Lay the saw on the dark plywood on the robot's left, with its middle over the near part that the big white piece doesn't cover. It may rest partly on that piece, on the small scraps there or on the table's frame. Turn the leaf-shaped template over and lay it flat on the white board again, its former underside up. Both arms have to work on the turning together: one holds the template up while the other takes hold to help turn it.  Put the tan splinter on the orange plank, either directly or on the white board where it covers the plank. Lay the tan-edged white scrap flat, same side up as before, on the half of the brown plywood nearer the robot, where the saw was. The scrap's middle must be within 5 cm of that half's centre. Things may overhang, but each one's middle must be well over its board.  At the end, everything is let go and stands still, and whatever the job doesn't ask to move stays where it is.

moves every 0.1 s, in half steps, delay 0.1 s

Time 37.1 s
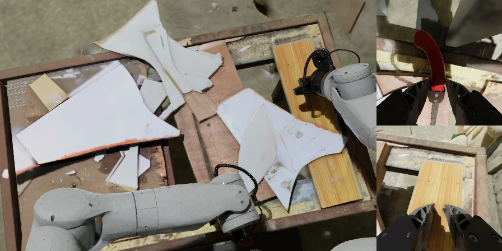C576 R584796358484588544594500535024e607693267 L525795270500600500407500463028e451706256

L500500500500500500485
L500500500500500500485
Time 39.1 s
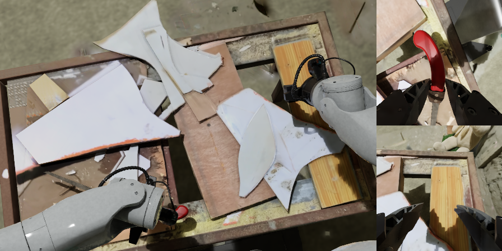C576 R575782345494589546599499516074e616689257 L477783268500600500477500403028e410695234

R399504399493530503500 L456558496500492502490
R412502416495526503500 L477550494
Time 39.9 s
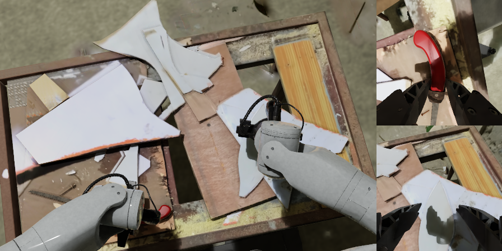C576 R551782321506591542599500487078e608702248 L468797267500600500485500401028e411698225

L500502500
hold
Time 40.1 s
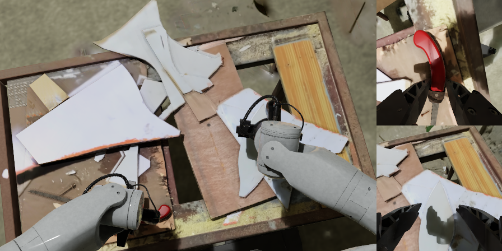C576 R551782321506591542599500487078e608702248 L468797267500600500485500401028e411698225

hold
R499524506
R499548514
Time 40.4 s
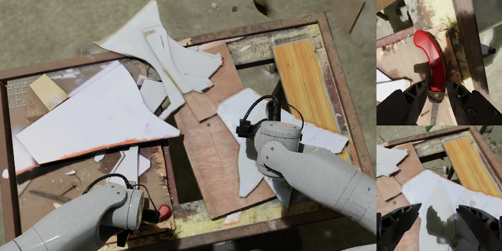C576 R551784321505591542599500487078e607703248 L468797267500600500485499401028e411698225

R501550516
R501544515
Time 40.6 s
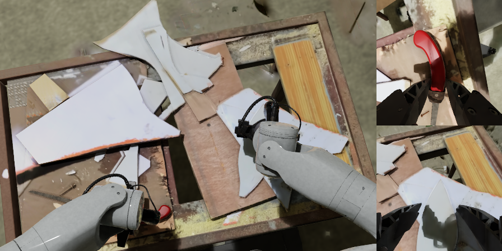C576 R551788322506591542599500487078e605704249 L468797267500600500485499401028e411698225

R502532513
R500522508
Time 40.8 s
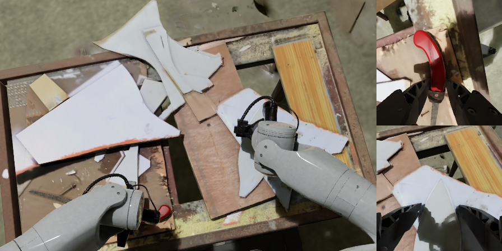C576 R551792323506591542599500487078e604705249 L468797267500600500485500401028e411698225

R500514508
R499510506
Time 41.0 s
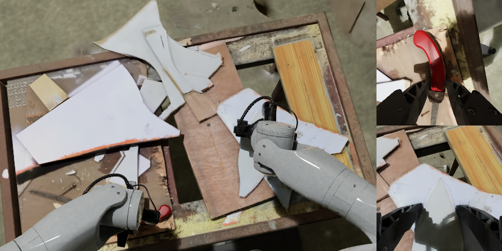C576 R551794324506591542599500487078e603706250 L468797267500600500485500401028e411698225

R501504504
hold
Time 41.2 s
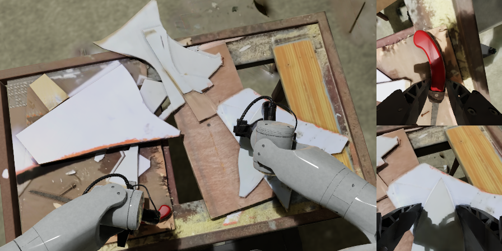C576 R551795324506591542599500487078e602706250 L468797267500600500485500401028e411698225

hold
hold
R502502500500500500472 L500500500500500500520
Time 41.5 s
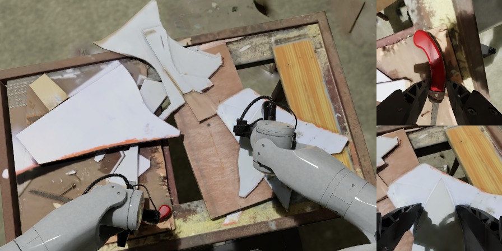C576 R551795325506591542599500487078e602706250 L468797267500600500485500401028e411698225

R502502500500500500472 L500500500500500500521
R502502500500500500484 L500500500500500500515
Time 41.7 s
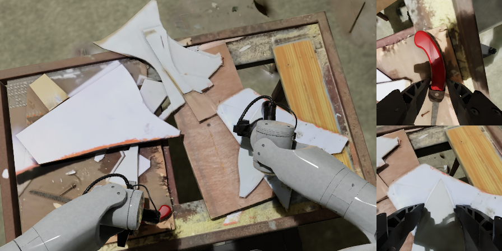C576 R551795325505591542599500487066e602706250 L468797267500600500485500401039e411698225

R502502500500500500486
R502500500500500500486
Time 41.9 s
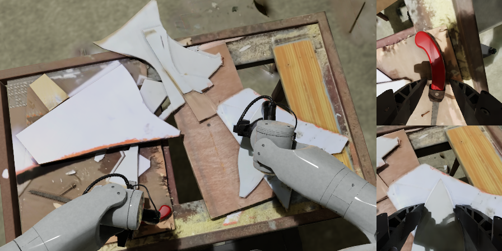C576 R551795325505591542599500487065e602706250 L468797267500600500485500401047e411698225

R500500498500500500486
R502502498
R502502498
R500500498
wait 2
R500472498 L500474500
R500444498 L500450500
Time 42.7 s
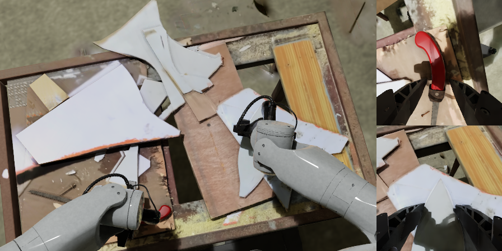C576 R551794324506591542599500487065e603706250 L468796267500600499485499401047e410698225

R484422511506500520490 L510432514495492493531
R473416515511502541490 L520424522488484488531
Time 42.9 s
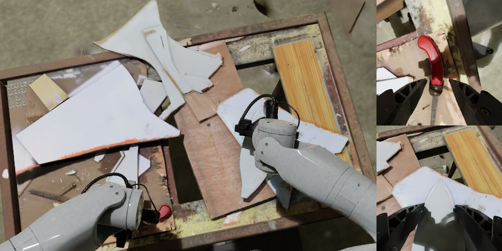C576 R550788324503591542599503486065e605704249 L469791267501600498486498401054e409696225

R471432515515502558490 L523438531480470478518
R465446514517502568490 L525458529473462470500e509510498
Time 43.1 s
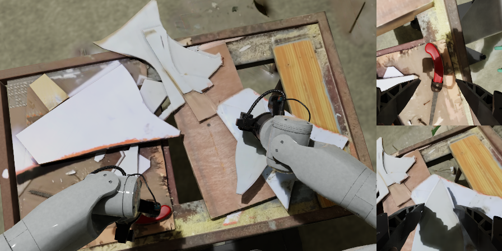C576 R546780326487588546597522486065e611700247 L472784268508599491493492401076e408695227

R468458506515502570490 L522472533471458470500e514518501
R468458508515502570490 L529474532469456470500
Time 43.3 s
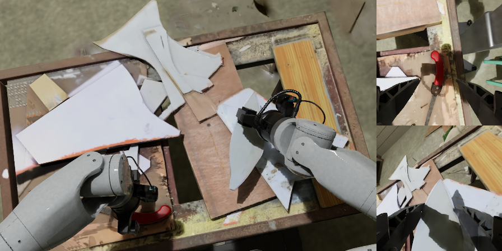C576 R541775327464578551587548489065e616695242 L475780271521596483505481402078e409696227

R471462511515502570490 L528476534467458471500
R471462513515504570490 L528478534467458469500
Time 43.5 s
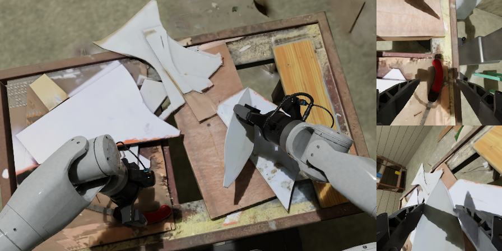C576 R537770328444562555571570492065e618694239 L478777273535591475517468407078e411698228

R469464512515504570490 L528478534467458469500
R465464512515504570490 L529478532467458471500
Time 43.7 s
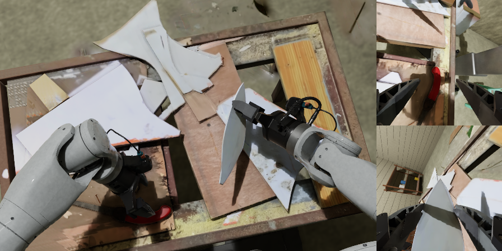C576 R533765329431542559550587497065e616696236 L482774277549582471525455415078e413700229

R471470513513504560490 L531478530467458471500e514510511
R473474513511502551490 L531476530465458469500e513508509
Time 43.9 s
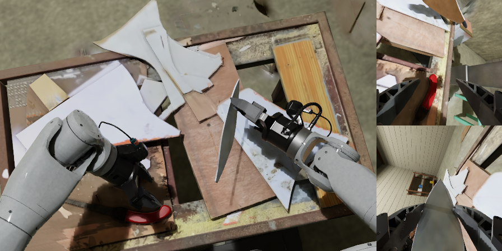C576 R530761330423520561527596502065e611701235 L486771280562572470531442425078e416702230

R479478514507502538490 L525480531467458471500
R483484513505502525490 L529478532467458469500
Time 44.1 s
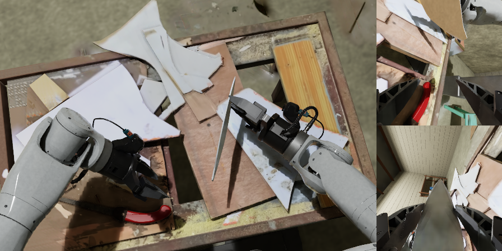C576 R527759330421505562510599505065e606706236 L489768283574561472534429438078e417703230

R490488508504502513490 L531480528465458469500
R495494505 L531478528465458469500e521520488
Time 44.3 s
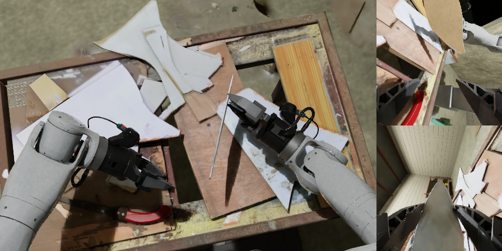C576 R526758331422498562503600506065e603708237 L493765286585548477534419452078e420706229

R497496504 L531478530465458469500e520518481
R497494504 L527482528465460471500
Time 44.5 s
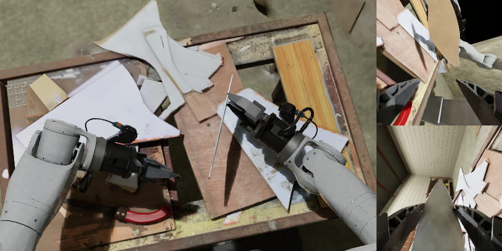C576 R526758331422498562502600506065e603708237 L497762289593535486529410468078e423708227

R497494504 L530480526467462469500
R497496504 L530478526467462469500
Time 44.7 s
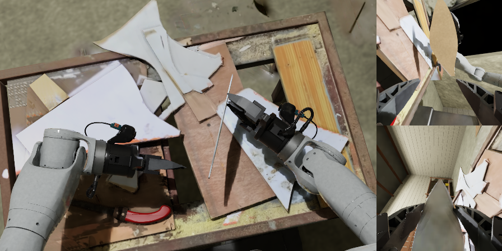C576 R526758331422498562502600506065e603708237 L500760292597523496522404483078e426711225

R498496502 L524482523470466474500
L520492510475476481500
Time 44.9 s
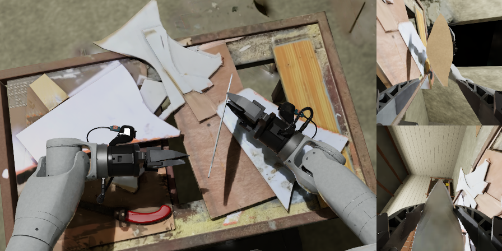C576 R526757331422498562502600507065e603708237 L503757296599512508512401497078e428713222

L517492507483482484500
L513492507488486490500
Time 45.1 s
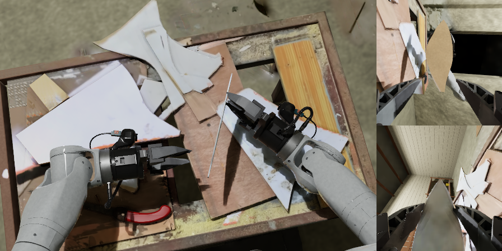C576 R526757331422497563502600507065e603708237 L505756297599507515506400505078e429713219

L506494503493492495500e495498493
Le491496502
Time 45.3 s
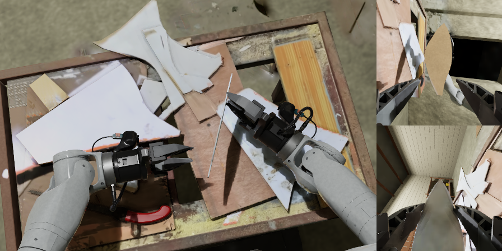C576 R526757331422497563502600507065e603708237 L506755298598504520502400509078e429714218

hold
hold
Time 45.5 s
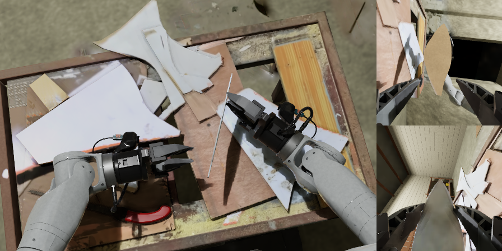C576 R526757331422497563502600507065e603708237 L506755298598504520502401510078e429714218

hold
L526504505
L549506507
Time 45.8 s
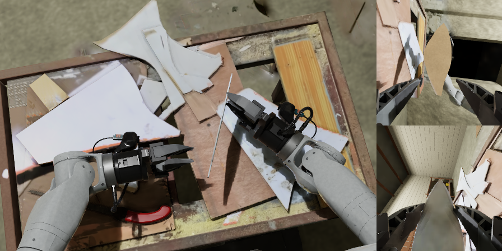C576 R526757331422497563502600507065e603708237 L507755298598504520502401510078e429714218

L555502509502500498500
L546504507e504500521
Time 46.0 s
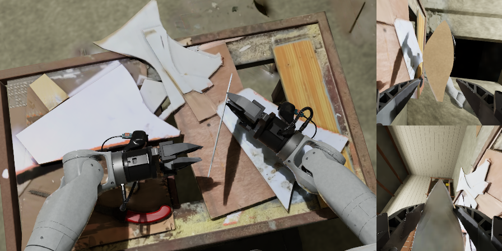C576 R526757331422497563502600507065e603708237 L512756299598504520502400509078e432715219

L532506504e492494523
L523508498
